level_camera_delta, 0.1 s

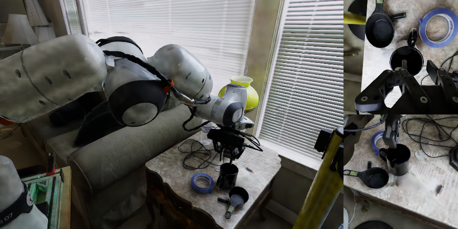R 245 568 684, 2 100 -2, -82 3 57, 42. Camera 717, 0 45 89, 100 0 0

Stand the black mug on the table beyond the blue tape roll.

R497496518501502503500
